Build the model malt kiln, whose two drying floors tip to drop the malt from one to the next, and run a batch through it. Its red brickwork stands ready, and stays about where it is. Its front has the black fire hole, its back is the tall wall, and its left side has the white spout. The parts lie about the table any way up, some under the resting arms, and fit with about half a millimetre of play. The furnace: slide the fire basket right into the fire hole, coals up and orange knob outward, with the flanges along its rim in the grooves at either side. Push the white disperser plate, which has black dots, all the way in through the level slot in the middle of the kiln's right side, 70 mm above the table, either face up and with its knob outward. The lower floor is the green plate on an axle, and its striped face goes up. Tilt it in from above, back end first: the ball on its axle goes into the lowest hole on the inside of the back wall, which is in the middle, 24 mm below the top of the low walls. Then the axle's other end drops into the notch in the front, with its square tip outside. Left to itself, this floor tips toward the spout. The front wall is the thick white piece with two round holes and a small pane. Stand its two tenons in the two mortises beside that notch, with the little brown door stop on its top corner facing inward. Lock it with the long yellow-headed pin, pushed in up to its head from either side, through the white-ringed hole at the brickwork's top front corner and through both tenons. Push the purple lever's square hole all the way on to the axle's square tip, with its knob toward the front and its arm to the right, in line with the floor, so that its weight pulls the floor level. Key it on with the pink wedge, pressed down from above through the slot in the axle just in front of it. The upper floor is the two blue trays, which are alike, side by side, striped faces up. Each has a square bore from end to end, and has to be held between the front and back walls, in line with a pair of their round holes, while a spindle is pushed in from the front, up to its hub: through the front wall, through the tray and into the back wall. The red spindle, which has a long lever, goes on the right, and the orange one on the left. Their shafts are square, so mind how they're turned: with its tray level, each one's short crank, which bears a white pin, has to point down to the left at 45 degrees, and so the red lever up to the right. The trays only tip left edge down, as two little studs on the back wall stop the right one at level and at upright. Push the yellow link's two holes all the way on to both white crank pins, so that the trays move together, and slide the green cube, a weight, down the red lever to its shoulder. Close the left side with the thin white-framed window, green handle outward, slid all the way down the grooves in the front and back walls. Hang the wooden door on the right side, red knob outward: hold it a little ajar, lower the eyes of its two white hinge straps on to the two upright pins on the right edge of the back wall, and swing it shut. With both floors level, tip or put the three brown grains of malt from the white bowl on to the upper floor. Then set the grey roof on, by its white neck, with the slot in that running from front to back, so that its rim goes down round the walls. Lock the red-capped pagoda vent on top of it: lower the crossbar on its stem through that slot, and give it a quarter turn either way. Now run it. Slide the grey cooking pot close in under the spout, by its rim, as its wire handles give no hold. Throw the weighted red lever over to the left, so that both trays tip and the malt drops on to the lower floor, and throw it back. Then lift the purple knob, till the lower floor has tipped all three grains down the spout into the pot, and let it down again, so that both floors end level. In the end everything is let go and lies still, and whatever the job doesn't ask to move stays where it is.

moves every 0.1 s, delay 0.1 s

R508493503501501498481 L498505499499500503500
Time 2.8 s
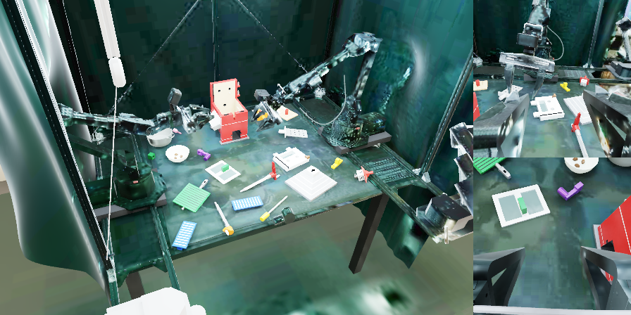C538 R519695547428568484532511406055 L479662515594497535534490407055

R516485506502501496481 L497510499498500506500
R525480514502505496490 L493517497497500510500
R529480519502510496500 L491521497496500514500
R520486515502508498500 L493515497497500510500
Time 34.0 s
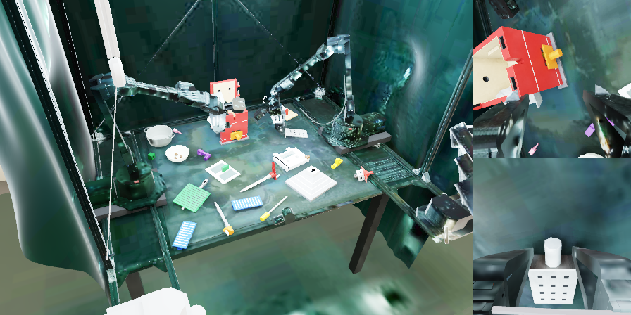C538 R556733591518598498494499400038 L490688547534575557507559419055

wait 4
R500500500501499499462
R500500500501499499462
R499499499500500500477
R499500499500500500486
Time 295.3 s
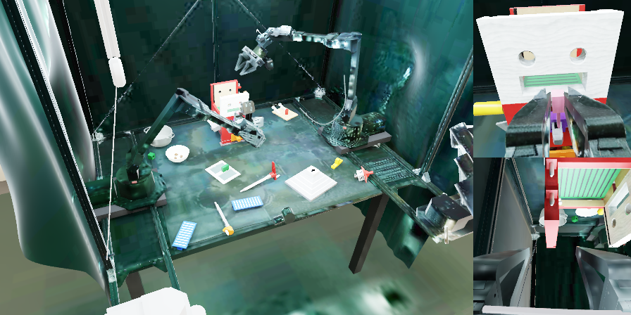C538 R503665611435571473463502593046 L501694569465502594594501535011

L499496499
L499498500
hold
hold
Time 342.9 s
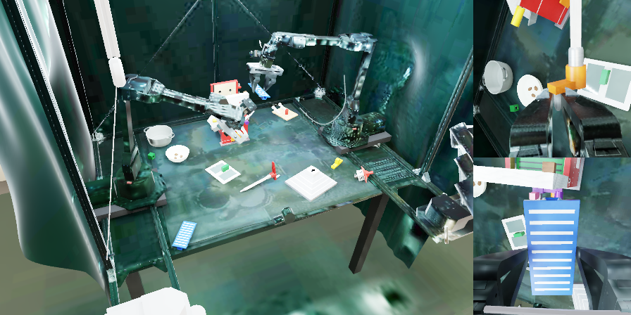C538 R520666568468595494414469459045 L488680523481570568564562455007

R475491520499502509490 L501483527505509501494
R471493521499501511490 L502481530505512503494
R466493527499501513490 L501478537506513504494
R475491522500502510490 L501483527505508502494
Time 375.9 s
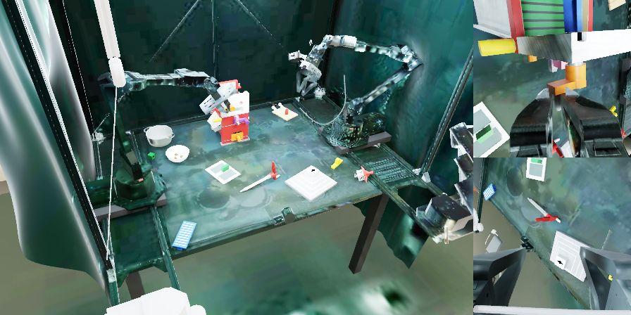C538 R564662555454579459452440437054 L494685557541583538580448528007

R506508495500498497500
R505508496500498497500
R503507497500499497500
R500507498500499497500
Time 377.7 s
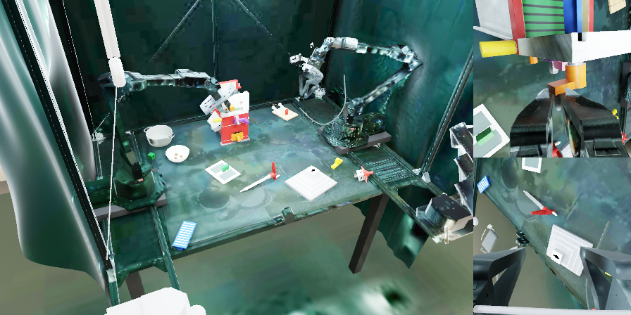C538 R566664553457580459452441435054 L494685557538583541581448528007

L501500499
L500500500
L500500502
L500500503
L499499505
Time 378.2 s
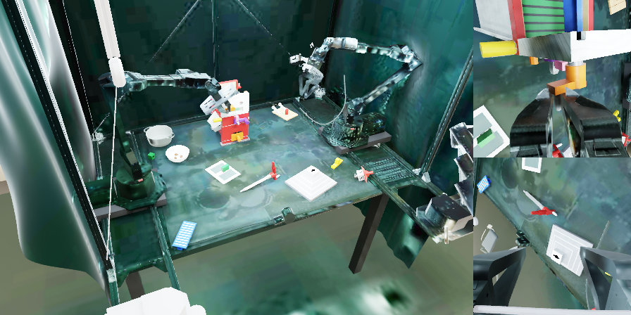C538 R566664553457580459452441435054 L494686558538583541581449528007

L498500507
L498499508499500499494
L500500500500500500494
hold
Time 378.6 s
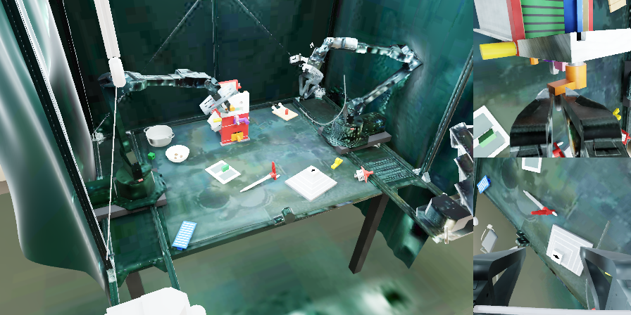C538 R566664553457580459452441435054 L494686558539583540581449527007

hold
hold
hold
L500499501499499499494
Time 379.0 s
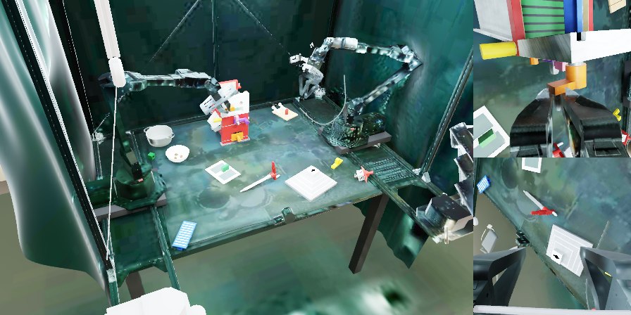C538 R566664553457580459452441435054 L494686558539583541582449527007

hold
hold
hold
L499499504
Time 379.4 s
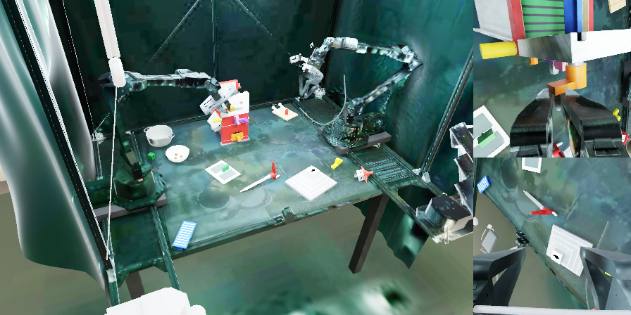C538 R566664553457580459452441435054 L494686558539583540581448527007

L498499506
L497499507
L497499508
L496499510
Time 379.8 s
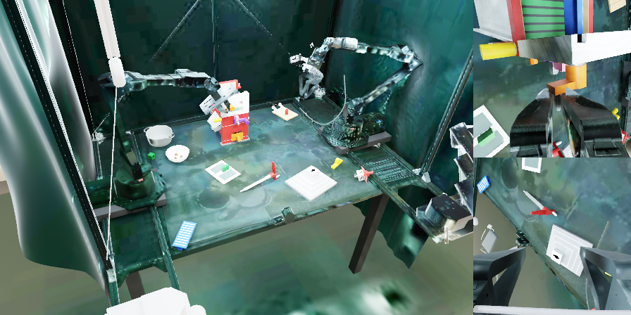C538 R566664553457580459452441435054 L493685558540583539581448527007

L496499509
L497500508
L497500508
L497500508
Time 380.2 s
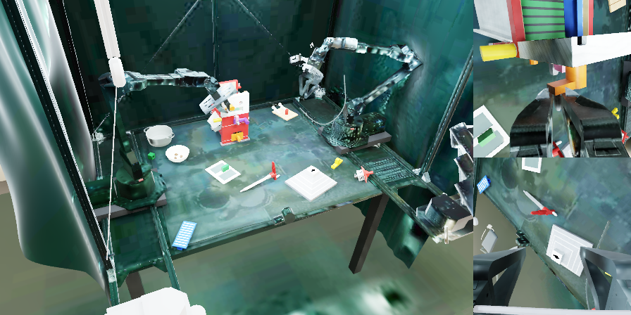C538 R566664553457580459452441435054 L493685559540583539581448528007

L498500508
L500500500500500500494
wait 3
L499499500
L498499500501499501494
hold
L498499500
L498498502
L497499505
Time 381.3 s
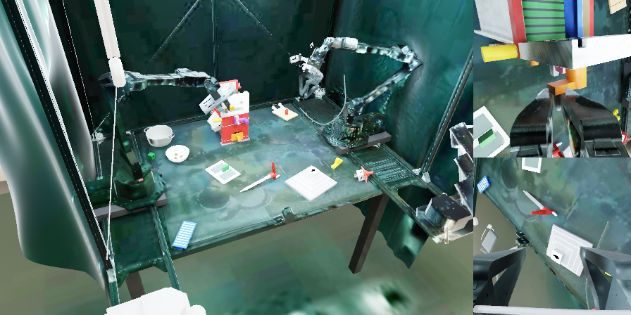C538 R566664553457580459452441435054 L493685559539583540581449528007

L497498506
L497498507
L496499507
L497499507
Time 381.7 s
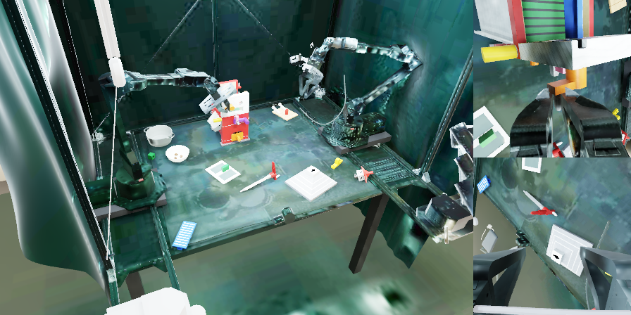C538 R566664553457580459452441435054 L493685559539583539581448527007

L497499506
L497499506
L497499506
L497499506
L497499505
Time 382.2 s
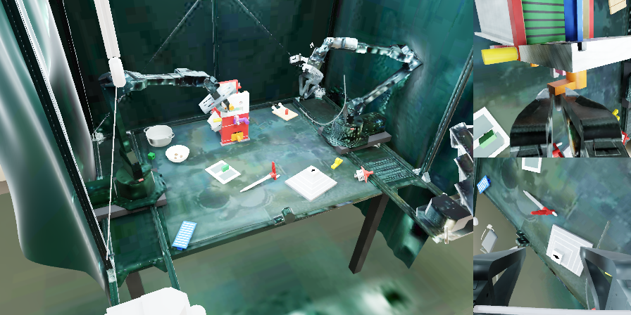C538 R566664553457580459452441435054 L493685560539583540581449528007

L499499502
hold
hold
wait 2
R500501501500501500480 L500499500501499500540
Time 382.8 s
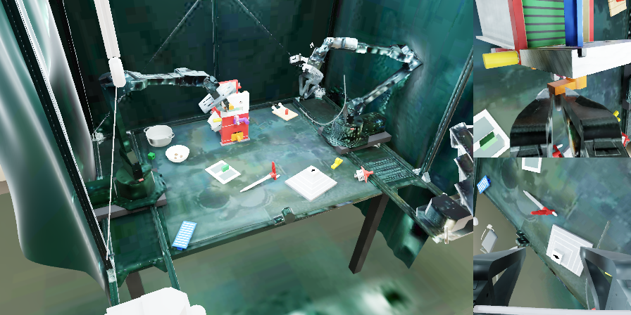C538 R566664553457580459452441435054 L492685560539583540581449528007

R500501501500500500480 L500499500501499500540
R500500500500500500488 L501499498500500500539
L504499495499501499519
L504499495500501499507
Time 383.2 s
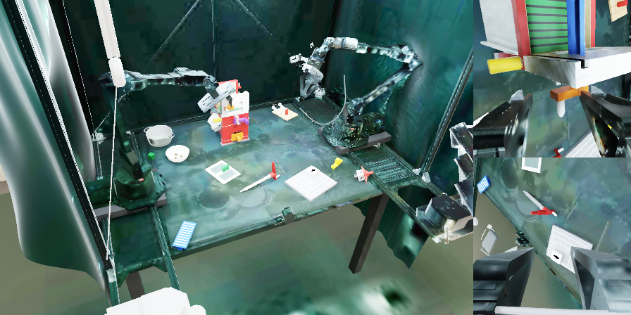C538 R566664553457580459451441435035 L491685561538583541581449529053

L503499496
R497502499502498500500 L500493494
R493503497503495499500 L496487491
R488506495506492498500 L490482482499502501500
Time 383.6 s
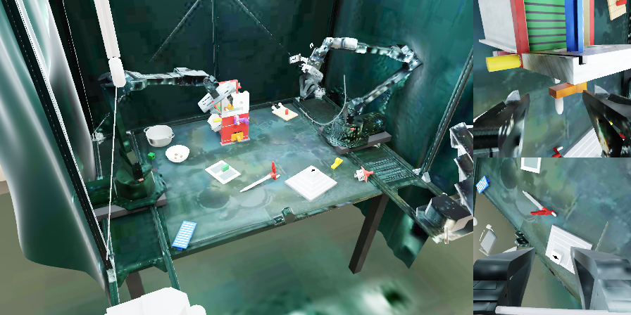C538 R565665553459581459452443434034 L491684560538583541581449528054

R484506493508489498500 L487479475499502501500
R483505492508489499500 L488490465498505503500
R484504492507489500500 L489504459497506505500
R485504493507490500500 L490512457496506506500
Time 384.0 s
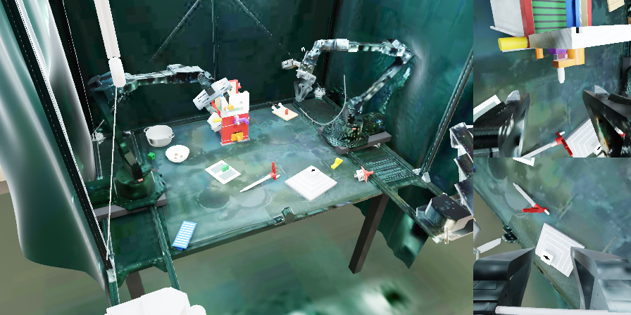C538 R560668550467586462458450424034 L487679550538584538583451525054

R490501495504493501500 L493510471498504504500
R490501495504493501500 L493511472498504504500
R488502493505492501500 L490514468497505505500
R486504490506490501500 L489516461497506506500
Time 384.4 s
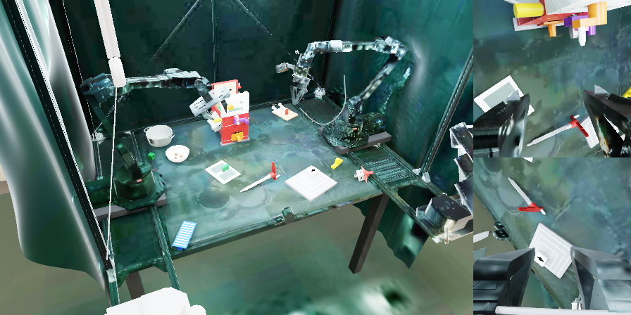C538 R557671548472589464464455418034 L485682540536587534587456522054

R490501493505492501500 L492511472498504504500
R490502493505493501500 L492512472498504504500
R488503491505492501500 L490514468497505505500
R487505489506490501500 L489516460497506506500
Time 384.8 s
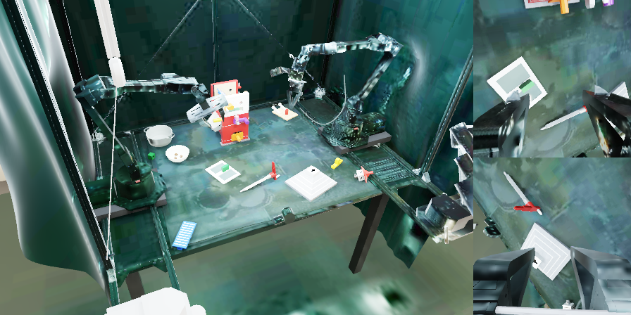C538 R554674545476591467471461413034 L482685529534589529590459518054

R491502492504492502500 L492513472497505505500
R491502492504492502500 L491513472498505505500
R489503490505492502500 L489515469497504506500
R488505488505490501500 L489517460497506507500
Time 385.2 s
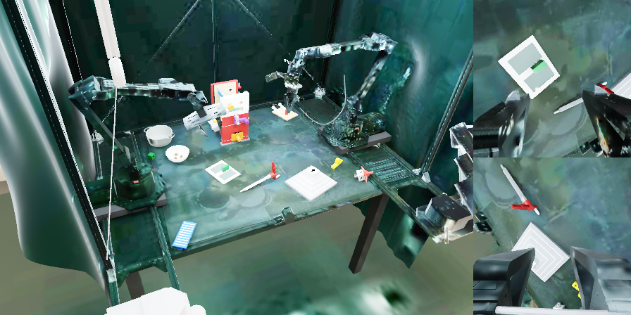C538 R551677542480593470479466408034 L479688518532591525592464514054

R491502491504493502500 L491514472498504505500
R491502491504493502500 L491514472498505505500
R490504489505491502500 L489516469497505506500
R489506486505489502500 L488517461497506507500
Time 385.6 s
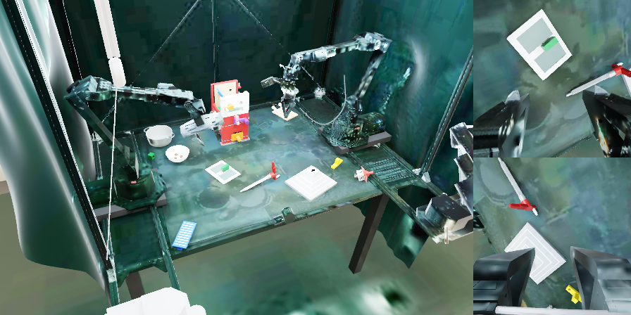C538 R548680539484595473488471405034 L477691507529593521594468510054

R491502490503493502500 L491513472498504506500
R492502490503493502500 L490513473498504506500
R491504488504492502500 L488516470498504506500
R490506484505489502500 L487517461498506507500
